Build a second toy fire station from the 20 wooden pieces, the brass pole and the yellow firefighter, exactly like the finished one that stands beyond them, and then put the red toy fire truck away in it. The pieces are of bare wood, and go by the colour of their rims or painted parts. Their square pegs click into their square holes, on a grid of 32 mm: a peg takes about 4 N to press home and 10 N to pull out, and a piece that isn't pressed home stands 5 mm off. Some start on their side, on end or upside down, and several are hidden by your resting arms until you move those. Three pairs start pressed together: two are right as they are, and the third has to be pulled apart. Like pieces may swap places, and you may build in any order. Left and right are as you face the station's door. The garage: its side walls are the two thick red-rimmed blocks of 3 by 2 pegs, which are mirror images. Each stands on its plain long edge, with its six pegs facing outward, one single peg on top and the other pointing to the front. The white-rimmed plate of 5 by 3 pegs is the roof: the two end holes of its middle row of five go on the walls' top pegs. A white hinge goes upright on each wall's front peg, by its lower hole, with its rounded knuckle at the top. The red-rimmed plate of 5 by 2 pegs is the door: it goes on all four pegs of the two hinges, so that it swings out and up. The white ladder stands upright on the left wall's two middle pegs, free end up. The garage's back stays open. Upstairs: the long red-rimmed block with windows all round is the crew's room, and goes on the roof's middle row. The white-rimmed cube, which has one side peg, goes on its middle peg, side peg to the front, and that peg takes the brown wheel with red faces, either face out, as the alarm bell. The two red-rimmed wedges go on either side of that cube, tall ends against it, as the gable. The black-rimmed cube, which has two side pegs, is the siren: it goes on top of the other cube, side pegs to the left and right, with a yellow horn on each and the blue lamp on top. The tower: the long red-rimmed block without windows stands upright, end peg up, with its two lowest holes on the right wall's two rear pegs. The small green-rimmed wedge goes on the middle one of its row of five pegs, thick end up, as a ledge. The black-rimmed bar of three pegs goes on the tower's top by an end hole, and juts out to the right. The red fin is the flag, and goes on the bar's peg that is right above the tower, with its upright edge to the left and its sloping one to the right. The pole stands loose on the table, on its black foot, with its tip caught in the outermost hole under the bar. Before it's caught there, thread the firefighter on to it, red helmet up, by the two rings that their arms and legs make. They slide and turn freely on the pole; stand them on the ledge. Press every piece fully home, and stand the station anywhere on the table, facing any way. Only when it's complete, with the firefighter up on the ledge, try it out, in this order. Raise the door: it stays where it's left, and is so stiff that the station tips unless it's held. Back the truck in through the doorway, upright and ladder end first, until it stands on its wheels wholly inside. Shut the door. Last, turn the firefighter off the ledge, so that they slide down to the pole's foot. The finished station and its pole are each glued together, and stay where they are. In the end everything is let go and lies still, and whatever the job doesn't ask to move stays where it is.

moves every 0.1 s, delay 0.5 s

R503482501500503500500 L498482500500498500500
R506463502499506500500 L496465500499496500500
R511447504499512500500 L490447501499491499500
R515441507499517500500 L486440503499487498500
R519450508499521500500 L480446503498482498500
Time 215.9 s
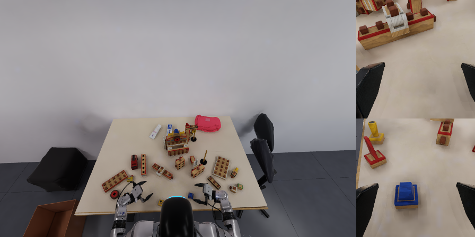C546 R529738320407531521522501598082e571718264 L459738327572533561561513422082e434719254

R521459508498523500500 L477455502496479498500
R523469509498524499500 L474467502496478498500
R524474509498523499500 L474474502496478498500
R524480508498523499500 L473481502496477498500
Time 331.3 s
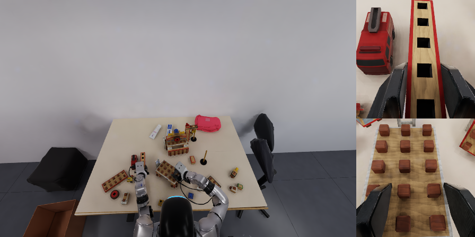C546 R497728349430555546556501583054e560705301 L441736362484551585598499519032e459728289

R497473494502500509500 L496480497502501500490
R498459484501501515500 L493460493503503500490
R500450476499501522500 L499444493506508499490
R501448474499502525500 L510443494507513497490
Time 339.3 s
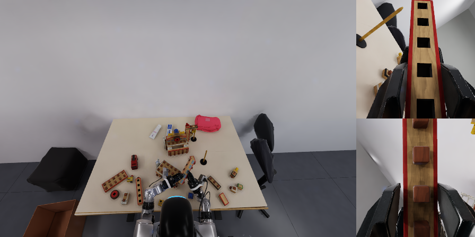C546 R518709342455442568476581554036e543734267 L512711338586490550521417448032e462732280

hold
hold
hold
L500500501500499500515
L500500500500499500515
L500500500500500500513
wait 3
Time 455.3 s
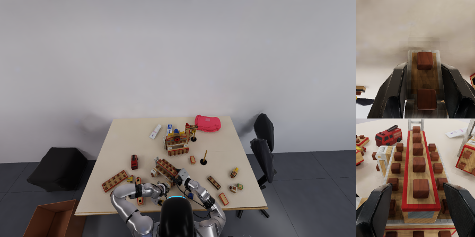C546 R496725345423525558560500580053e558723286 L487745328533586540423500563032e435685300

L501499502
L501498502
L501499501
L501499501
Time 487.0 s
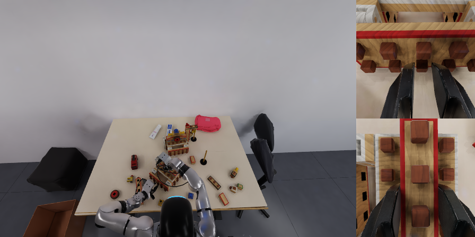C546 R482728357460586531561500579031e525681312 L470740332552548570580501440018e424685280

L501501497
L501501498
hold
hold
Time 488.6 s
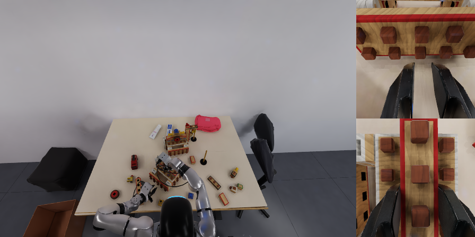C546 R482728357460586531561500579031e525681312 L467741329553549569579500439018e423684278

L492497512
L494497512
L495497512
L495496512
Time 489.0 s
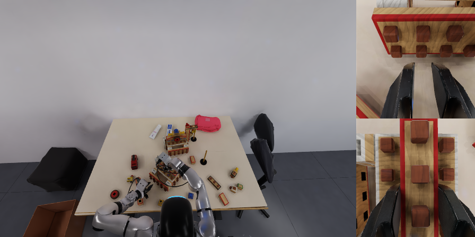C546 R482728357460586531561500579031e525681312 L460741333552550569580500440018e423683278

L495496512
L494496513500498500500
L495497510
L496497507
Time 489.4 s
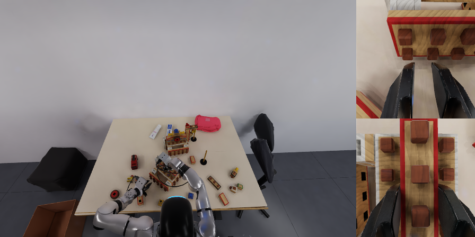C546 R482728357460586531561500579031e525681312 L458740336552550569580500440018e424683279

L498497505
L498497505
L498497504
L498497503
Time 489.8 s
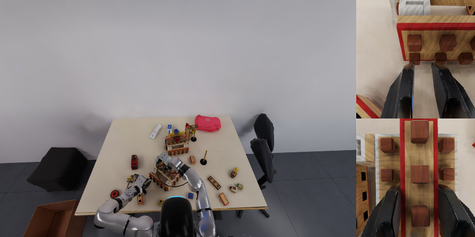C546 R482728357460586531561500579031e525681312 L457740338552550569580500440018e424684280

L499497503
L499497503
L498498503
L498498503
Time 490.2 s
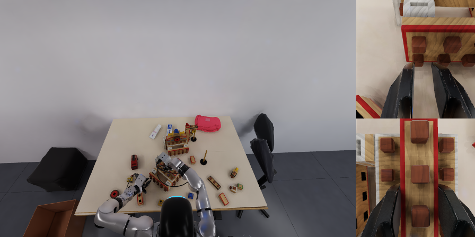C546 R482728357460586531561500579031e525681312 L457740339552551569580499440018e424684280

L498498503
L499497503
L499497503
L499497503
L500496509501501500500
L502495516502503500500
L502497515
L502498511
R497503495498499500490 L503495509501499499500
R493506489496498501490 L506492510503500498500
R491509485493497502490 L509489511504501497500
R487512480491495502490 L511487512506502497500
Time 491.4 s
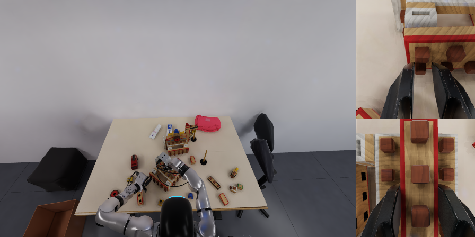C546 R482728357460586531561500579031e525681312 L458739342554550568579500438018e424684282

R485514476489494503490 L513484513507502496500
R482517471488492503490 L514482514508502496500
R482516471488492503490 L513483512507502496500
R483516472489492503490 L513483511507502496500
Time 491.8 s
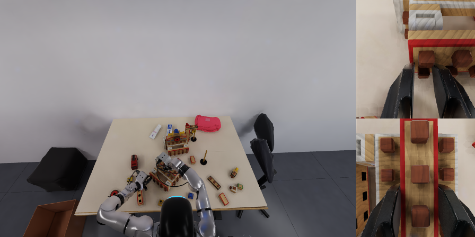C546 R482728357460586531562500579031e525682312 L458740344553551568579500438018e425685283

R488511481493494502490 L508487508505501497500
R492506488496496501490 L505491505503501498500
R495504492497497500490 L504494503502501499500
R498502495498498500490 L502495502501500499500
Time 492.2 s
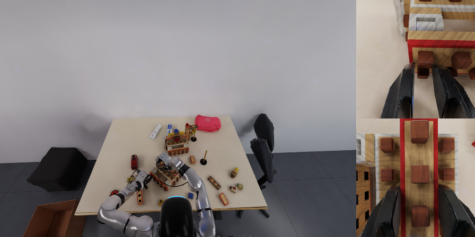C546 R482728357460586531563501578031e525682312 L458740345553550568579500438018e425686284

R498502496499498500490 L499495499
R498501496 L497496497
R498501497499499499490 L496496496
R499501499 L495498495
R500500500500500499490 L493500493500500501500
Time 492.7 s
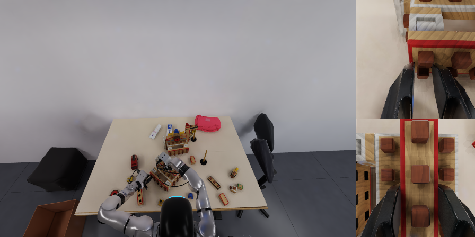C546 R482728357460586531562501578031e526682312 L458740345553550568579500438018e425686284

R501500500 L494501493
R502500501 L494501493
R502500501 L496501495
R502500501 L497499497
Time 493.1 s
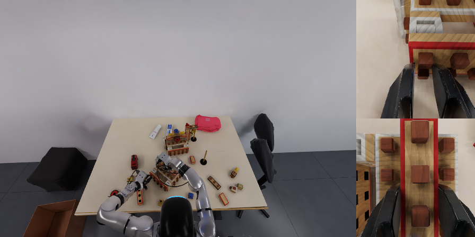C546 R482728357460586531561501579031e526682312 L458739344554549569579500439018e425685283

R502500501 L498500499
R502500501
hold
hold
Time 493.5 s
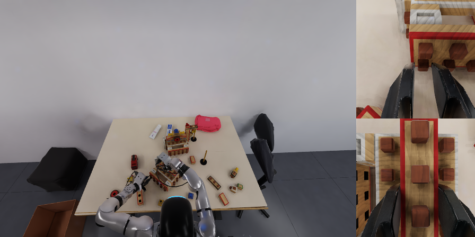C546 R482728357460586530561500579031e525681312 L456739342553549569579500439018e424684281

hold
hold
R501500500501501500523
R501500500501500500523
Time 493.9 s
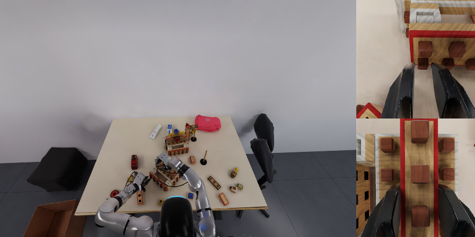C546 R482728357460586530561501579031e525681312 L456739342554549569579500439018e424684281

R501500501500501500519
R501499502
R502499503
R501498502
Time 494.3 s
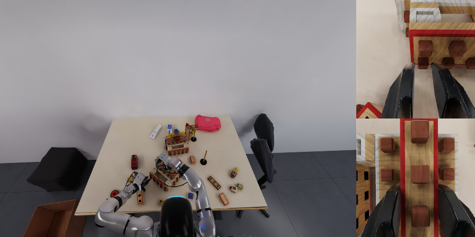C546 R482728357460586530561501579031e525681312 L456739342554549569579500439018e424684281

R501498503
R503495501
R505492500
R506487497
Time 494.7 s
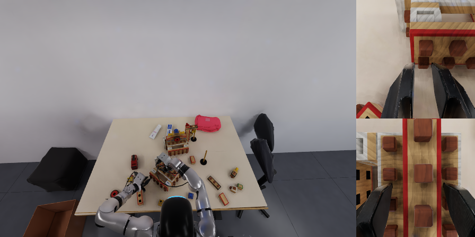C546 R482728356459587529561502579053e525682312 L455739342554549569579500438018e424684281

R506484496
R508481495
R508479493
R513472503503503501500
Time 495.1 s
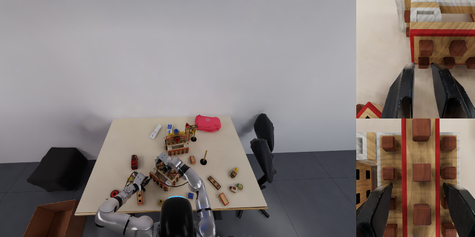C546 R482728356460587529561502579053e526681312 L455739342554549569579500438018e424684281

R516466513505507503500
R522474522508511504500
R529485526508514505500
R524493521507512505500
